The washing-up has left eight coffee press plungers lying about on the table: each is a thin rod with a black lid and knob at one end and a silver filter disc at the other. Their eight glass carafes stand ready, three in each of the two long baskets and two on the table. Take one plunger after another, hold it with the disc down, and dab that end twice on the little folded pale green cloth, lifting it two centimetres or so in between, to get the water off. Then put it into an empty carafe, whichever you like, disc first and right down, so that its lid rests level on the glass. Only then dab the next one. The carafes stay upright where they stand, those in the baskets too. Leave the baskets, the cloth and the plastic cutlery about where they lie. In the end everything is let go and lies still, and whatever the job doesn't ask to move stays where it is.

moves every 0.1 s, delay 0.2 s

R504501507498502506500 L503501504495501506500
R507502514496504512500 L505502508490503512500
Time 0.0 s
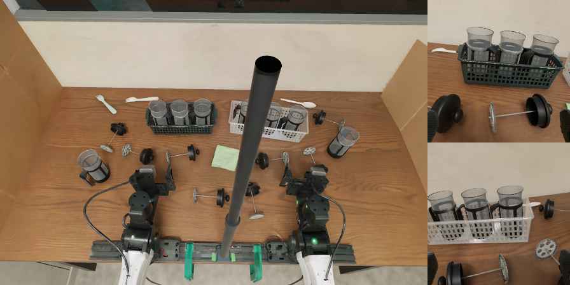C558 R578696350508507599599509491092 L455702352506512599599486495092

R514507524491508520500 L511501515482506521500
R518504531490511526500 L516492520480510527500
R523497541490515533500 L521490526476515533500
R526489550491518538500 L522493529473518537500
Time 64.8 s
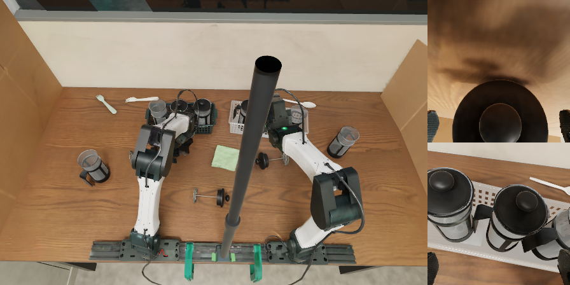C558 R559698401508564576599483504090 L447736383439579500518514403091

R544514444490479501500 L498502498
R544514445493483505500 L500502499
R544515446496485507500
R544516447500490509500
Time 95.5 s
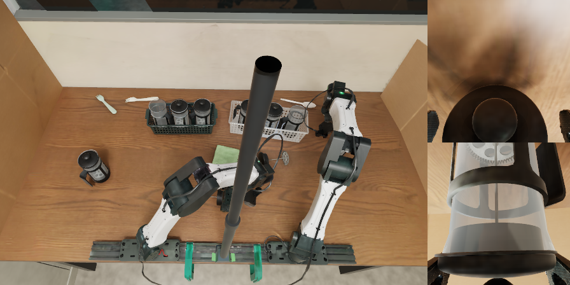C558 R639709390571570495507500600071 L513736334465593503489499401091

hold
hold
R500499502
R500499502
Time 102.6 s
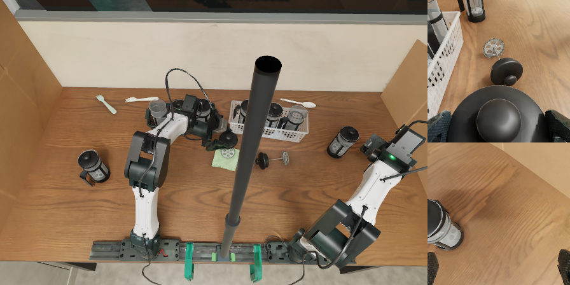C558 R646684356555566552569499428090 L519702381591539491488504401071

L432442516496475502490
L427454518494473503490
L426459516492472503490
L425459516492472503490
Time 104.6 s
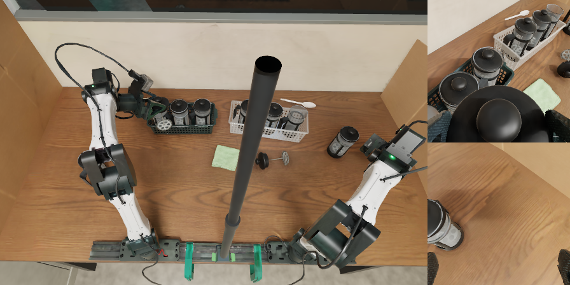C558 R646684356555566552569499428090 L457675400577547543556481420071

L501498499
L501497499
L501497499
L501496499
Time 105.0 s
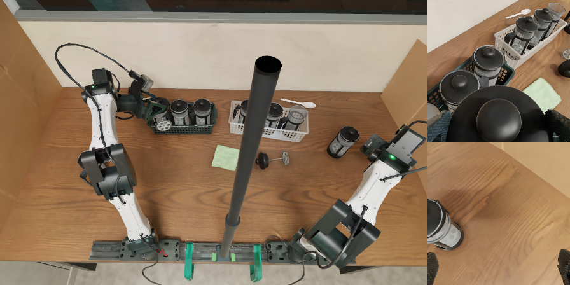C558 R646684356555566552569499428090 L457675400577547543557480420071

L501496499
R492503501494494497500 L499496504505500502490
R483505501487489495500 L496495510508500503490
R460512504475476492500 L492496520514500505490
R442513510468465489500 L488498528518499506490
R432510515464455485500 L486503532518499506490
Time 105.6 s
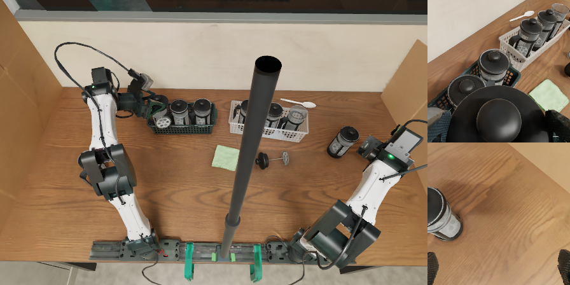C558 R642687356550571549574494433090 L456674403576546547557488419071

R429509516464450482500 L485508531515499505490
R430512517464446480500 L487514528510499503490
R431518517463444480500 L489523525505499502490
R432521517464442479500 L492527518
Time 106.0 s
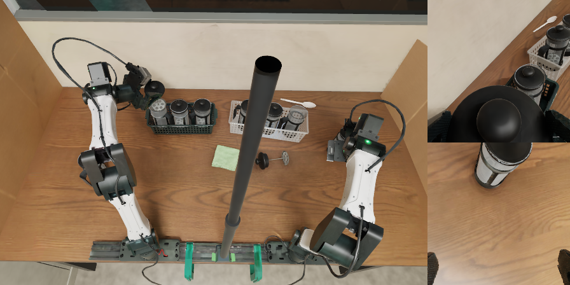C558 R615693360534585540594470484090 L452669413572537559557516420071

R433520517465440478500 L494525513497500499490
R433520517467439476500 L495520509497500499490
R432521518468439475500 L496516507
R431523518468440474500 L496514506
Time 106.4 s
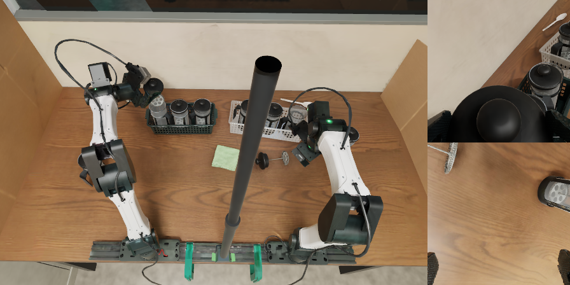C558 R588700365528593523574464557090 L451672418571535561557521421071

R430525519469440474500 L496513506
R438530518474449477500 L496513506
R445535515477457480500 L496513506
R468533510485473485500 L497511505
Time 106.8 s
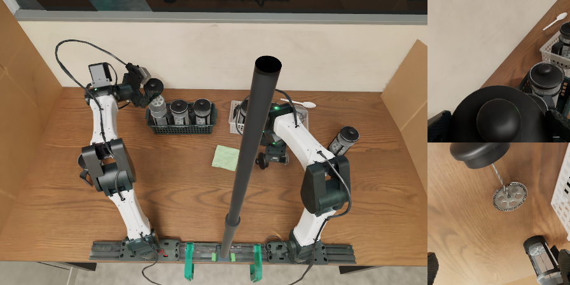C558 R563708370538592511514482597090 L451673418571535560557520421071

R484530506491484490500 L498505503
R497518504496493494500
R501510503498496495500 L500497501
R501508500498497496500 L500497501
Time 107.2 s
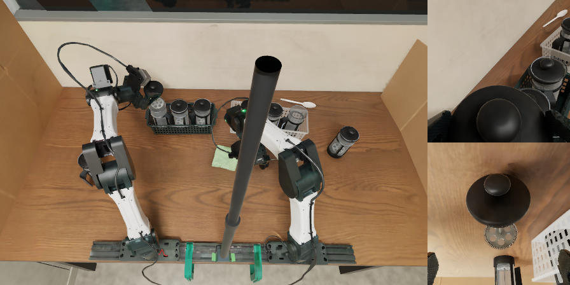C558 R551718373545589509484498599090 L450676419571537560558518420071

R501508500498498496500 L500497501
R500508500498498496500 L500497501
R501508500498498496500 L500498500
R500507499498498497500
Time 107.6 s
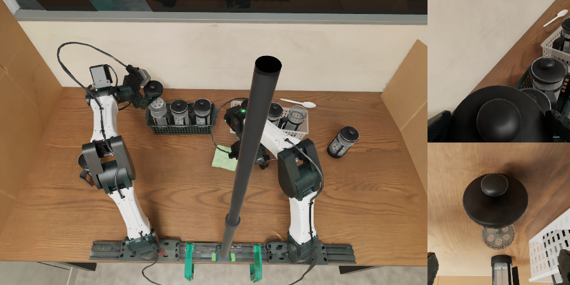C558 R551718373546588509483499599090 L450676419571536560558518420071

R500504499
hold
hold
hold
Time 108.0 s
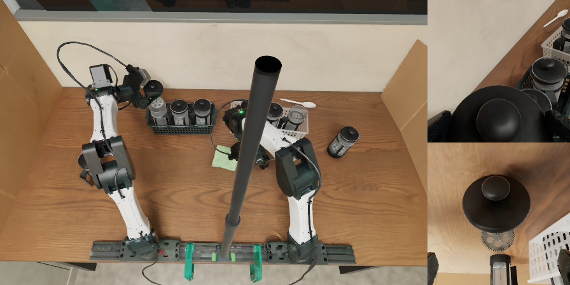C558 R551720373548587509481501598090 L450676419571536560557519420071

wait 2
R501509499 L500507502498500499490
R501517499 L499516504496500499490
R504528497 L499525506494500498490
R506536496 L499530506493499498490
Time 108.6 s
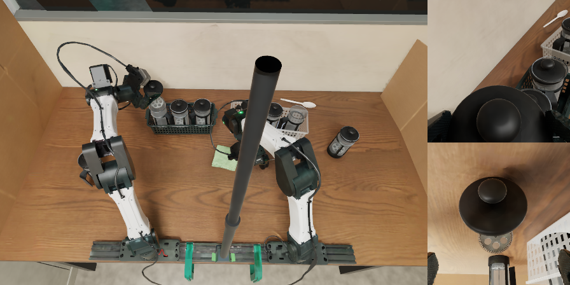C558 R551721374548587510481499598090 L450677420572536560557518420071

R507533496497501499500 L499533506492499498490
R508528496497501499500 L499535505492499497490
R508521497 L499542505490499497490
R507517497 L498552506487499497490
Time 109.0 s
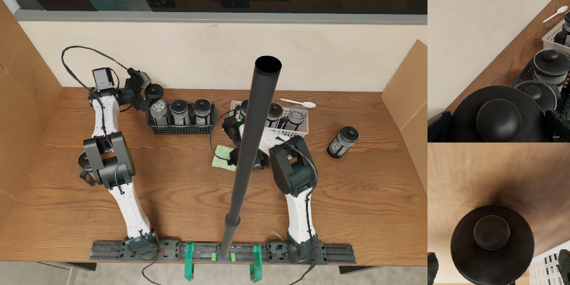C558 R551731374548587510481500598090 L449683422572537558557514419071

R507511497 L498560505484498497490
R506506497 L499551504487498498490
R506502498 L500533501492499499490
R506501499 L501525500494499499490
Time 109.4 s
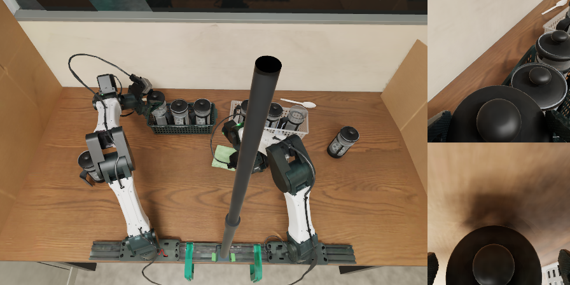C558 R551737374548587510480500598090 L448696424574540554557505418071

R506501499 L501523500494499500490
R506501498 L501522499494499500490
R505501498 L502520499494499500490
R503501499 L502518499495499500490
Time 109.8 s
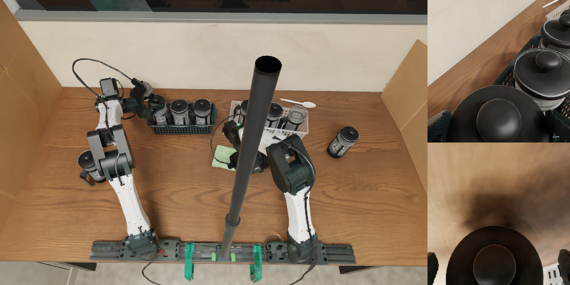C558 R552737373548587509480501598090 L448702425574541553557502418071

L502515498495499500490
L502512498496499500490
L502510498496499500490
L502510498496499500490
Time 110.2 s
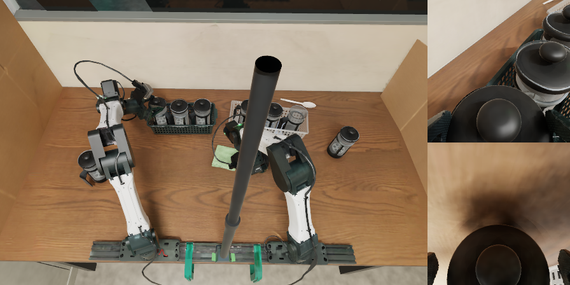C558 R553737373549587508481501598090 L448705425574542552558500418071

L502510498496499500490
L502510498496499500490
L502509498496499500490
L502508498497500500490
L502507497
L502505497
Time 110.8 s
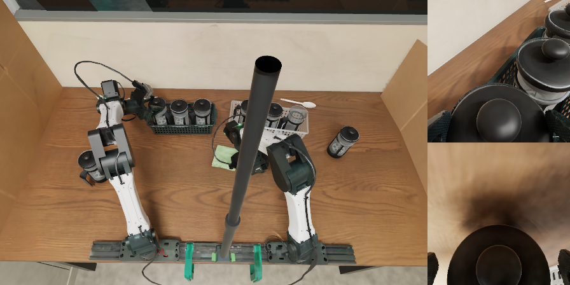C558 R553737373549587508481501598090 L447706426574543552558499419071

L501503498
L501502498
hold
hold
